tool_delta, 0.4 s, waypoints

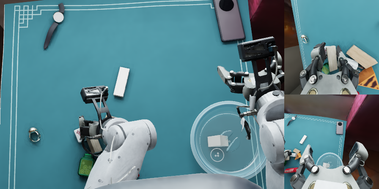R 238 808 293, -15 56 82, 98 -3 21, 121. L -156 1065 188, -54 80 26, 84 48 25, 31. Camera 1092, 0 97 26, 100 0 0

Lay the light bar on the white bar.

L505494488500500500469
